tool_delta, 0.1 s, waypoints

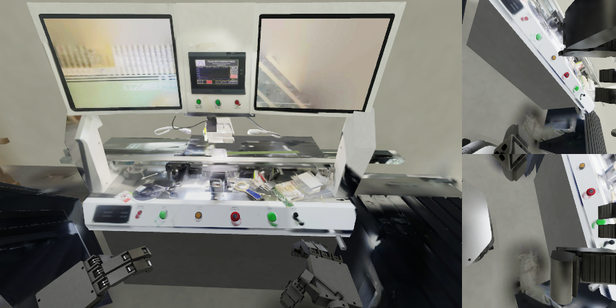R 183 601 343, -41 89 20, -62 -11 -78, 124, tips -60 -28 152, -103 -169 146, -78 -190 142, -6 -90 64. L -281 588 313, 30 90 32, 41 -42 81, 122, tips -61 50 146, -91 187 128, -71 215 121, -11 105 32. Base. Camera 743, 0 50 87, 100 0 0

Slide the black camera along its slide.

R453541503488507486501t500500500i500500500m500500500r500500500 L468503482499477477502t500500500i500500500m500500500r500500500 B500500500
